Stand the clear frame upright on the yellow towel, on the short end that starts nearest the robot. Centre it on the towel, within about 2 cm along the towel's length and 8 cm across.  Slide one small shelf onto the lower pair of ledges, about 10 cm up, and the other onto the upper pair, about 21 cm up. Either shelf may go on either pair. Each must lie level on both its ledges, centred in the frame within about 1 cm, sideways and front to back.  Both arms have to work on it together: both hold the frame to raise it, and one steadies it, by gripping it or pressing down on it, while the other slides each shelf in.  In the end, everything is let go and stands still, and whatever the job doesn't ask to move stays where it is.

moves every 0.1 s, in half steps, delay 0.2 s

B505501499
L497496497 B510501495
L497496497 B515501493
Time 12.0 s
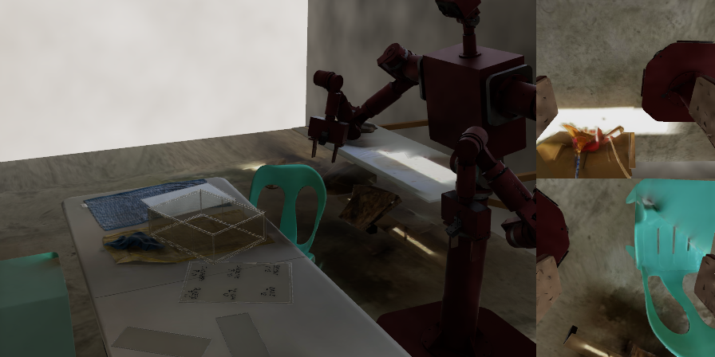C520 R551692826486599494412491547074e582675869 L630693632509599505460499592074e671671619 E500540

B518501492
B519501491
B519501490
B519501489
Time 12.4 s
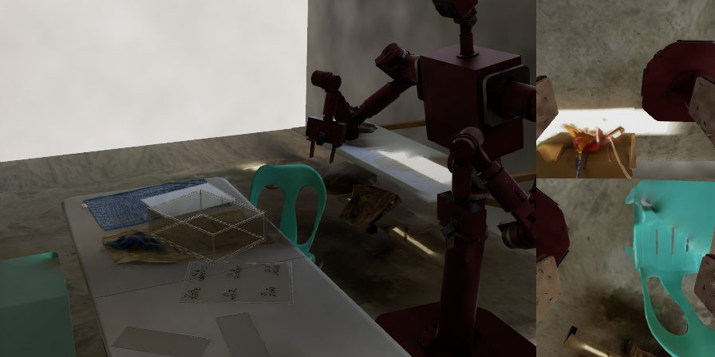C520 R548692826486599494413491548074e580675869 L625693631509599505461499592074e667671618 E500540

B519501489
B519501490
B519501490
B519501490
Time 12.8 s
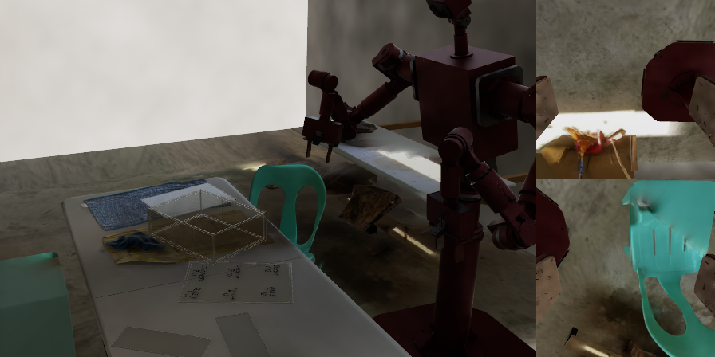C520 R544692826486599494414491550074e577675869 L618693630510599505463499593074e659671616 E500540

B519501490
B519501489
B519501489
B519501490
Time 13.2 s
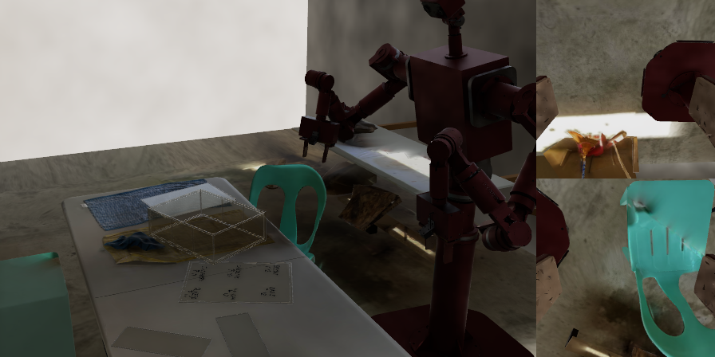C520 R541692827486599494415491552074e575675869 L610693629510599505465499594074e652671614 E500540

B519501490
B519501490
B519501490
B519501490
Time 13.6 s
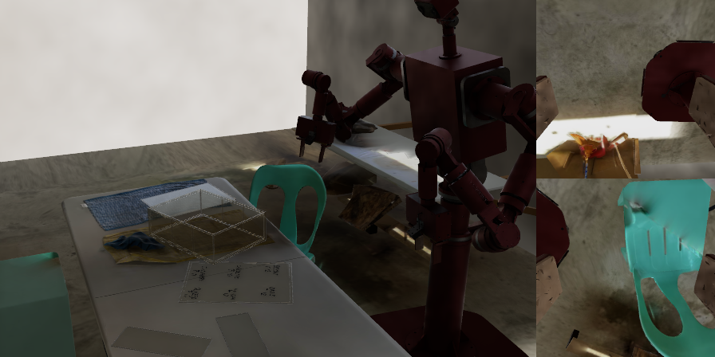C520 R538692827486599495416491553074e572675869 L603693628510599504466499594074e644671613 E500540

B519501489
B520501489
B520500489
B520500490
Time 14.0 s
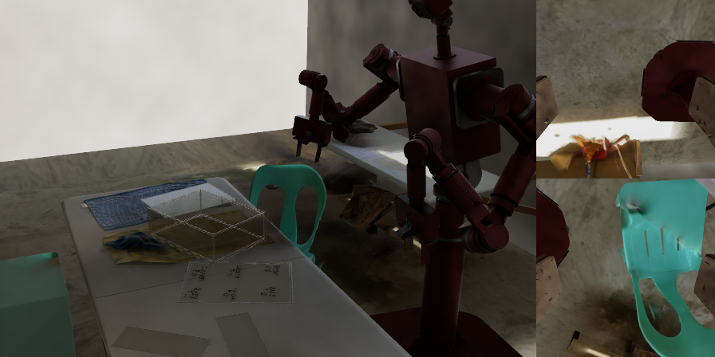C520 R535692828486599495417491555074e570675869 L595693628510599504469499595074e636671611 E500540

B519500490
B519500490
B519500490
B519500489
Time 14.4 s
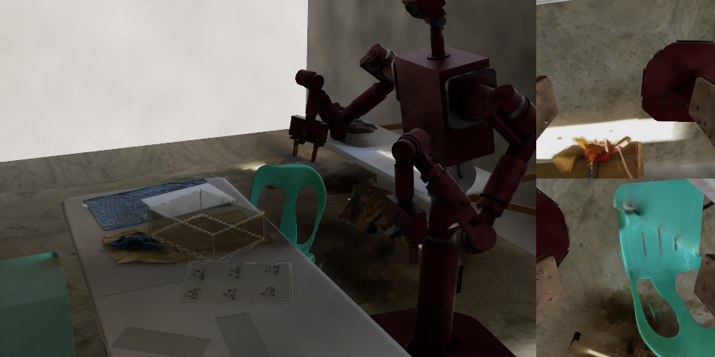C520 R532692829486599495418491557074e568675868 L589693627510599504470499595074e629671610 E500540

B519500489
B519500490
B519500490
B519500490
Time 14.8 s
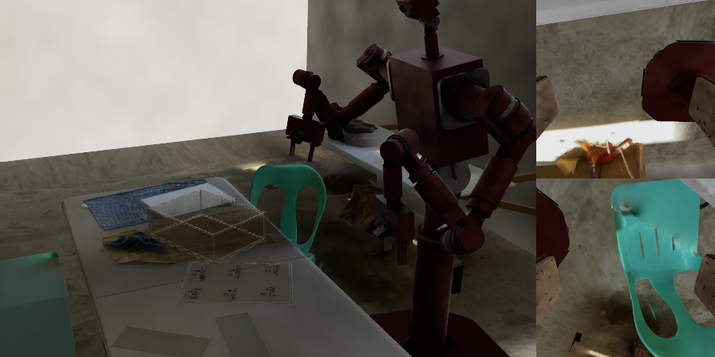C520 R529692830485599495419491558074e565675869 L581693627510599504472499596074e621671608 E500540

B520500490
B520500490
B520500489
B519500489
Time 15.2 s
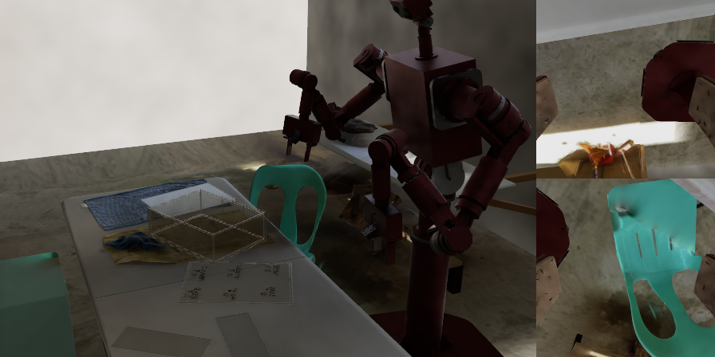C520 R525692830485599496421491560074e563675869 L574693627510599504474499597074e614671608 E500540

B519500489
B519500490
B519500490
B519500490
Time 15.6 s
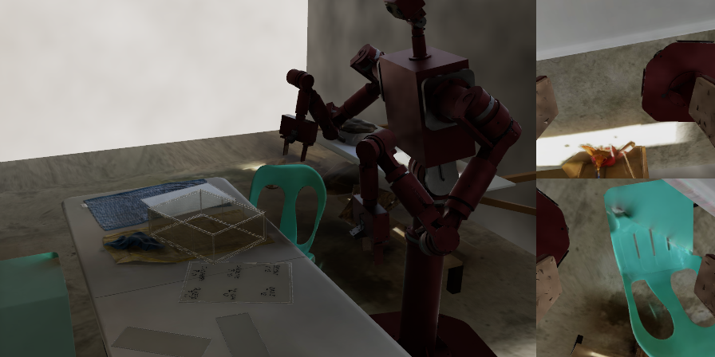C520 R522692831485599496422491562074e561675869 L567693627510599503476499597074e606671607 E500540

B519500490
B519500489
B519500490
B520500489
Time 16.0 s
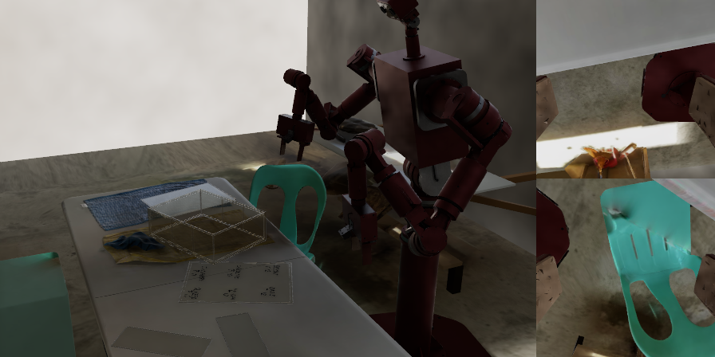C520 R519692832485599496423491563074e558675869 L560693627510599503478499598074e598671606 E500540

B520500490
B520500490
B520500489
B519500490
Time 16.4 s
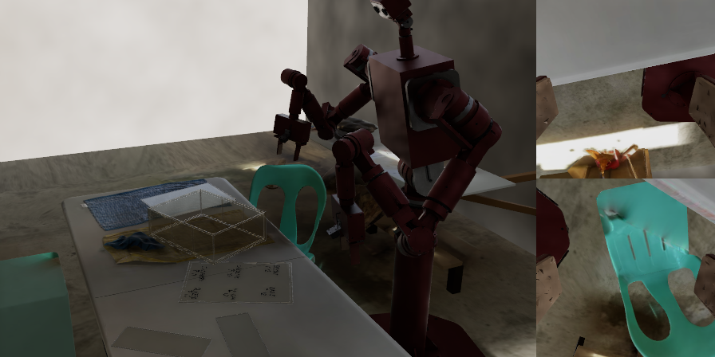C520 R516692833485599497424491565074e556675869 L552693627510599503480499598074e591671606 E500540

B519500490
B519500489
B519500490
B519500490
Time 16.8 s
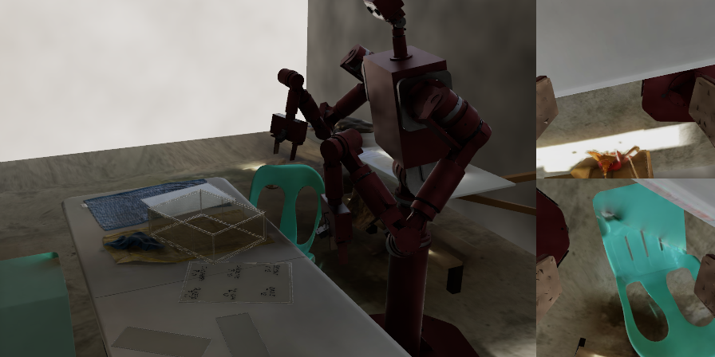C520 R513692835485599497426491566074e553675870 L545693628510599503482499598074e583671605 E500540

B519500490
B519500490
B519500489
B520500489
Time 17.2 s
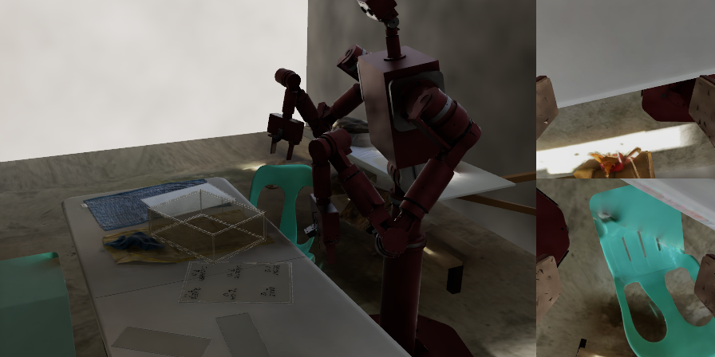C520 R510692836485599497427491568074e551675870 L538693628510599503484499599074e575671605 E500540

B520500489
B520500490
B519500490
B519500490
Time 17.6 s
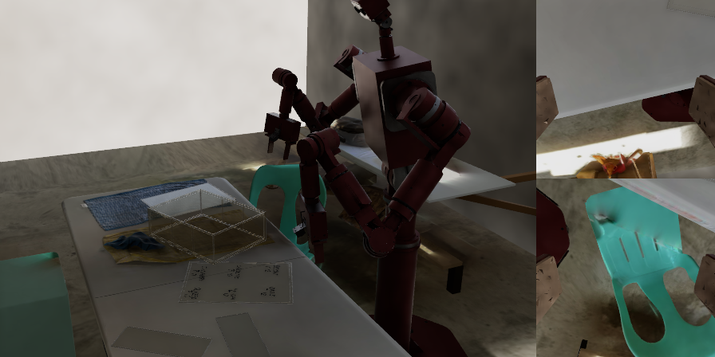C520 R507692837485599498429491569074e549675871 L530693629510599502486499599074e567671605 E500540

B519500490
B519500490
B519500490
B519500489
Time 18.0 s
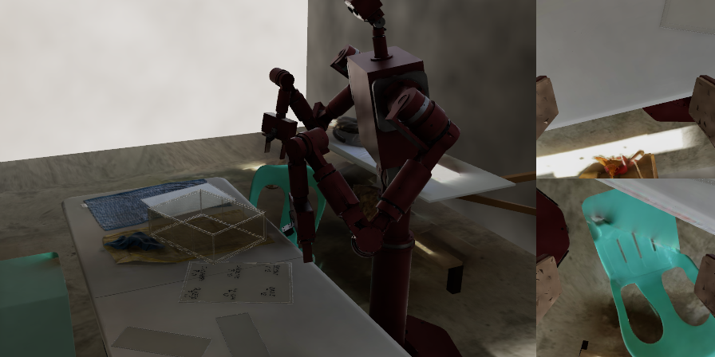C520 R504692838485599498430491571074e547675871 L523693630510599502488499599074e560671605 E500540

B519500489
B520500489
B520501490
B520501490
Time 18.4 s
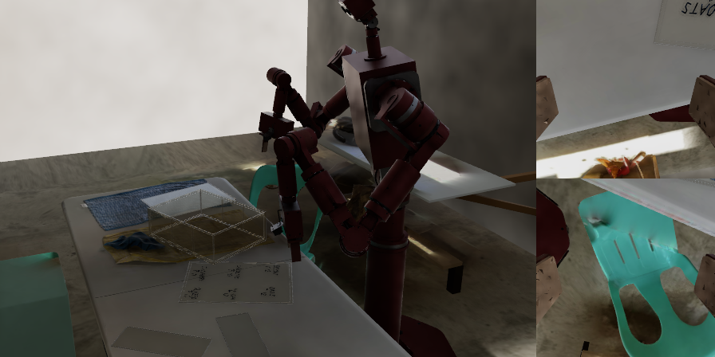C520 R501692840485599498431491572074e544675871 L516693631510599502490499600074e552671606 E500540

B520501490
B519500490
B519500490
B519500490
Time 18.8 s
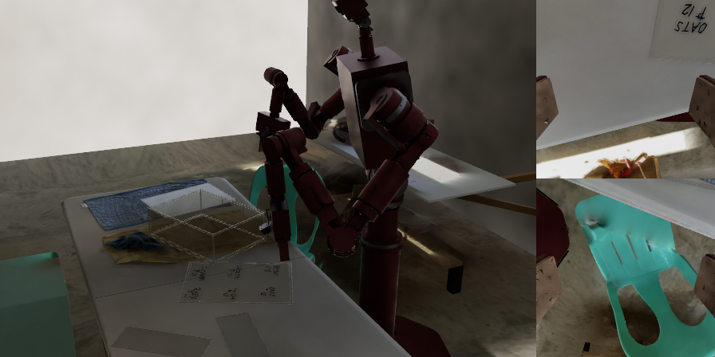C520 R498692841485599498433491574074e542675872 L509693632511599502492499600074e544671606 E500540

B519500489
B519500489
B519500490
B519500490
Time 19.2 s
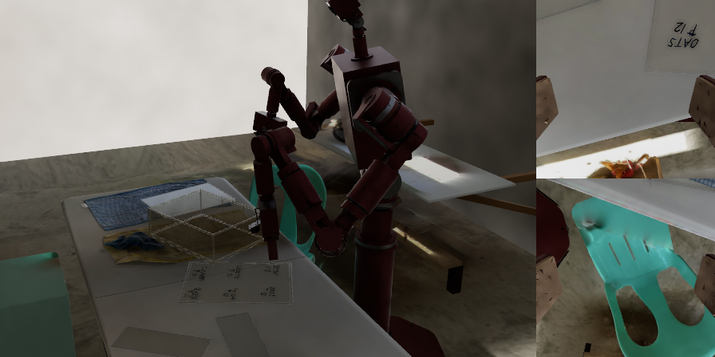C520 R495692843485599499434491575074e540675872 L502693633511599501494499600074e537671606 E500540

B520500490
B520501490
B515500492
B510500495
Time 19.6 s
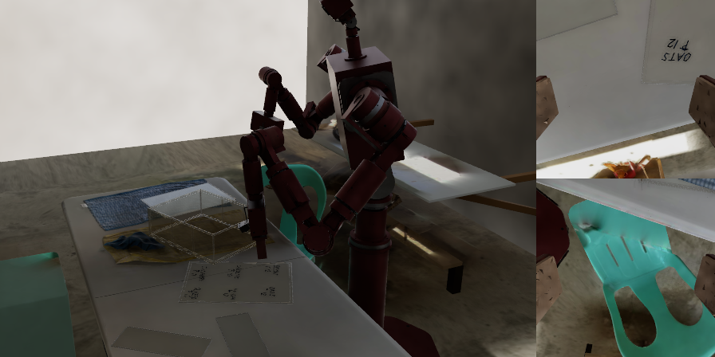C520 R492692844485599499436491576074e537675873 L494693635511599501497499600074e529671607 E500540

hold
hold
hold
hold
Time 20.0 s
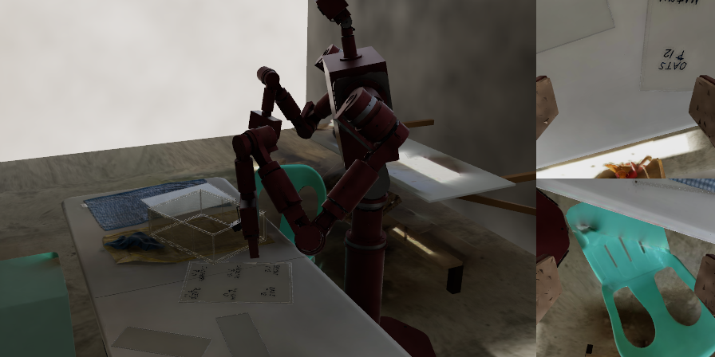C520 R491692845485599499437491577074e536675873 L491693635511599501497499600074e526671608 E502542

hold
E612603
E612603
E570560
E518514
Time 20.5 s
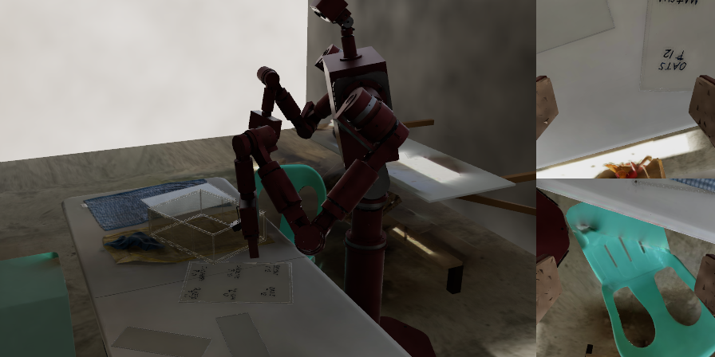C520 R491692845485599499437491577074e536675873 L491693635511599501497499600074e526671608 E512551

hold
hold
R491500496497506501500e496502494
R467500487493520501500e485504479
R436500476484538502500e467506459
